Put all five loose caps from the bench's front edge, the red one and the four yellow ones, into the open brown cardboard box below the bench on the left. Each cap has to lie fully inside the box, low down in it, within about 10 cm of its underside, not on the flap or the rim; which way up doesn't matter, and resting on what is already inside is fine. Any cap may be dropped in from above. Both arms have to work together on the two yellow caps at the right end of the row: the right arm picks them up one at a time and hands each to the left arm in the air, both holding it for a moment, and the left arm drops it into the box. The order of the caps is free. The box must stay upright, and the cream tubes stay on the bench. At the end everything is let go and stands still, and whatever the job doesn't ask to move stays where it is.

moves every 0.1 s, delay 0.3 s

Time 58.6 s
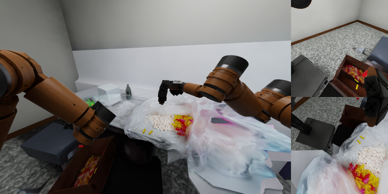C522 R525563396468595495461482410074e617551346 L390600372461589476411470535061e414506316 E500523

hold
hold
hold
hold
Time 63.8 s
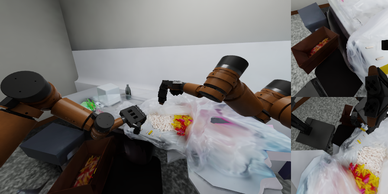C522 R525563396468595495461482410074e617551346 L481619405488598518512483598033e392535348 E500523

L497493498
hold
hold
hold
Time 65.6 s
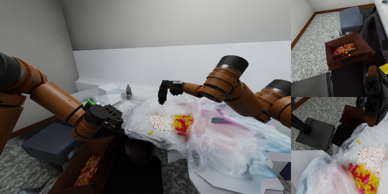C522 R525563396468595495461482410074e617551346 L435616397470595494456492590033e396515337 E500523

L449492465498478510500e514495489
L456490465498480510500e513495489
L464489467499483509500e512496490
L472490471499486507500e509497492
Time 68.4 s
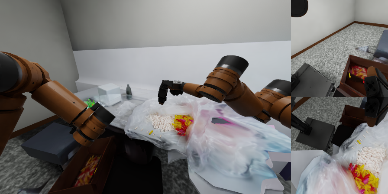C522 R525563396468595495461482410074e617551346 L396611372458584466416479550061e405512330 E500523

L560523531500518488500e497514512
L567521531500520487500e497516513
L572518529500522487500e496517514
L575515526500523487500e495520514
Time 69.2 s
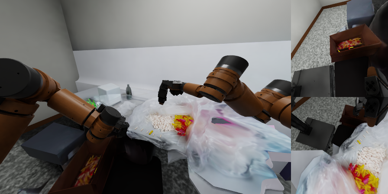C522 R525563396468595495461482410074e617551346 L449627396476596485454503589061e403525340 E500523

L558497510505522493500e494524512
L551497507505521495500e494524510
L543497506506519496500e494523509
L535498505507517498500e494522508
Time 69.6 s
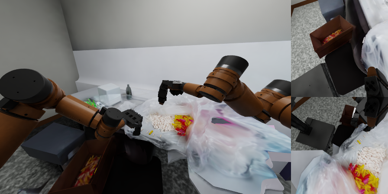C522 R525563396468595495461482410074e617551346 L480627402487599497488501599061e401534345 E500523

L527499504506516500500e494521507
L521500503506514500500e493518506
L515502504506511501500e495517505
L510504503505509502500e496515504
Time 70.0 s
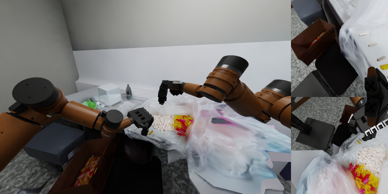C522 R525563396468595495461482410074e617551346 L498626404493599509517492598061e399544349 E500523

L507503502504507501500e496511503
L504503502503505501500e497508502
L502502501501503501500e498504501
Le499501500
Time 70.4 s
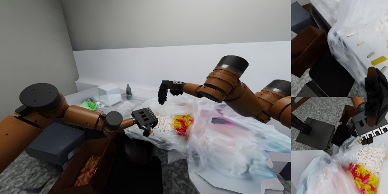C522 R525563396468595495461482410074e617551346 L504626405493598519533484593061e396550351 E500523

hold
hold
hold
hold
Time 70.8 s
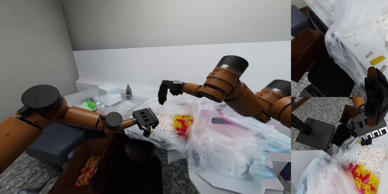C522 R525563396468595495461482410074e617551346 L505627406493598521537483591061e396553351 E500523

L500504504500502500500
L500508508501503500500
L500510509501503500500
L500510508500504500500e502509500
L499512507e506506498
L499513506
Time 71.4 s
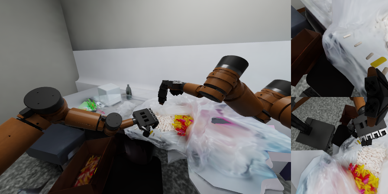C522 R525563396468595495461482410074e617551346 L505629408494597522540482590061e395556352 E500523

L500511503
L500509501
L500506500500500500489
L500503500500500500489e507495498
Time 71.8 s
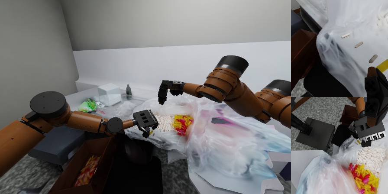C522 R525563396468595495461482410074e617551346 L505634410495597522542482589061e396560352 E500523

L500501500500500500490e508493497
L500501500501500501491
L500494500500500500491
L500486500500500500494
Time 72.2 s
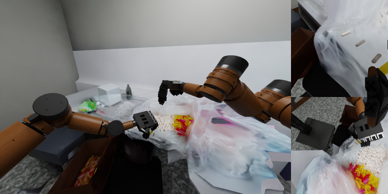C522 R525563396468595495461482410074e617551346 L505636411495598522542483589046e397560351 E500523

L487472490
L475462479
L471457477
L471457477e474447491
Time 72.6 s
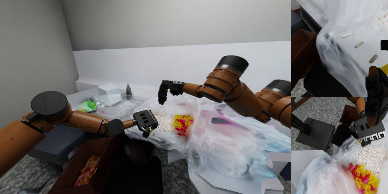C522 R526563396468595495461482410074e618551346 L504632409494597522542482589032e397555351 E500523

L471456477e474450488
L471456477
L484474487
L497492497
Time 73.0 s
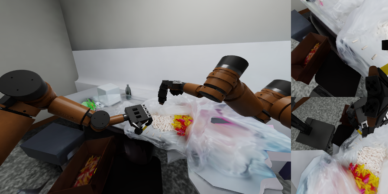C522 R525563396468595495461482410074e617551346 L491615399494597522542483589033e386535349 E500523

L500500500
hold
hold
L497497504500498499500e496501501
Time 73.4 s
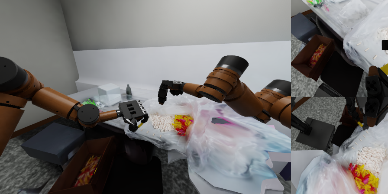C522 R525563396468595495461482410074e617551346 L486606395495597522542482589033e380525346 E500523

L489489516500493495500e488503502
L476479530499485491500e479505503
L459475542498477490500e470508504
L441476548497471489500e463511504
L423484546494467490500e458514502
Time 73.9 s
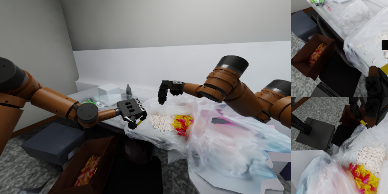C522 R528567394468595495461482410074e621554343 L485606398498598522533480592033e379529344 E500523

L407496538490465492500e455518500
L398510523487464494500e454521498
L395523504483465497500e455523495
L402532484479469499500e458524493
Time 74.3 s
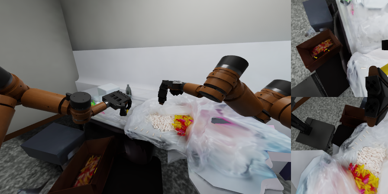C522 R528567394468595495461482410074e621554343 L456598417502599515486485598033e363535345 E500523

L414535469477473500500e461524491
L430533460478479501500e467523490
L447527459480485501500e473520490
L464520465484490500500e480515492
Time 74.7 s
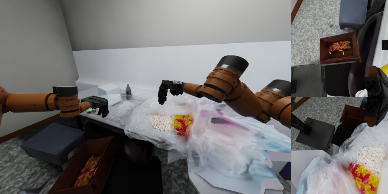C522 R528567394468595495461482410074e621554344 L412609417502599489440510579033e345544343 E500523

L481511478491494500500e489509495
L493504492497498500500e496503498
hold
hold
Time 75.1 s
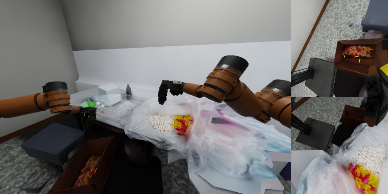C522 R528567394468595495461482410074e621554344 L392620401505593464425527560033e335551340 E500523

hold
hold
L500498500500500500528
L500497500500500500528
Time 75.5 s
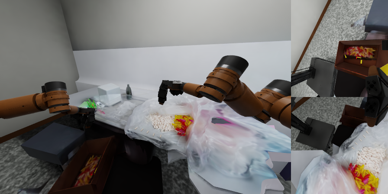C522 R528567394468595495461482410074e621554344 L391620400505592462425528559033e334552340 E500523

L500483496500500500510
L500469492e500472493
L501479496e500476494
L499492500
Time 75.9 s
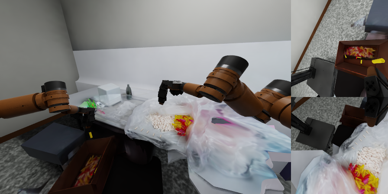C522 R528567394468595495461482410074e621554343 L391618400505592462425528559061e334551340 E500523

L500500500
hold
hold
hold
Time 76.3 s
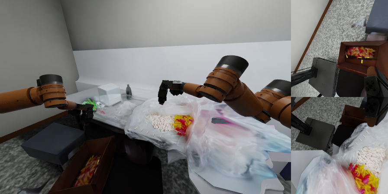C522 R528567394468595495461482410074e621554344 L391612398505592462425528559061e334545338 E500523

hold
hold
hold
hold
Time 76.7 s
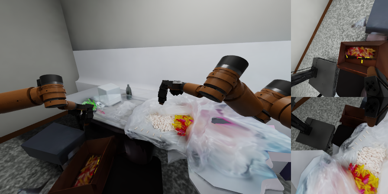C522 R528567394468595495461482410074e621554343 L391612398505592462425528559061e334545338 E500523

hold
hold
hold
hold
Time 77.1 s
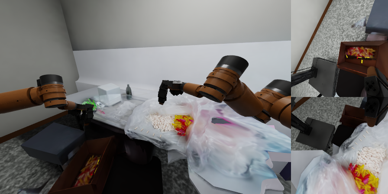C522 R528567394468595495461482410074e621554344 L391612398505592462425528559061e334545338 E500523

hold
hold
hold
hold
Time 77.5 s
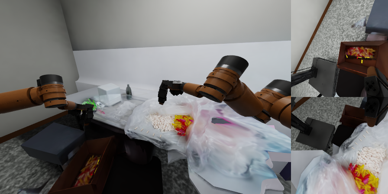C522 R528567394468595495461482410074e621554343 L391612398505592462425528559061e334545338 E500523

done
